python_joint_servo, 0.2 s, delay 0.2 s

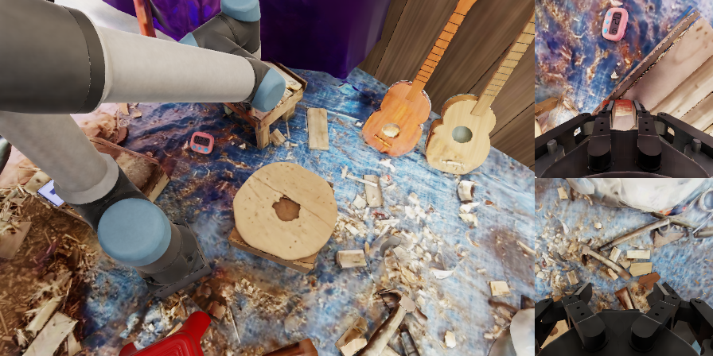R joints -203 -117 116 -90 -90 18, 331 -257 422, 1 -2 -100, -66 -75 1, 85. L joints -162 -85 126 -131 -90 226, 372 523 200, 1 1 -100, 47 88 1, 25. Camera 138 8 864, 22 38 -90, 87 -49 1
right.servo_j([-3.547, -2.041, 2.017, -1.562, -1.579, 0.319])
right.gripper.move(0.085)
left.servo_j([-2.830, -1.487, 2.198, -2.292, -1.567, 3.943])
left.gripper.move(0.025)

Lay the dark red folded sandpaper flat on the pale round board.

left.servo_j([-2.841, -1.496, 2.206, -2.283, -1.575, 3.966])
left.gripper.move(0.066)
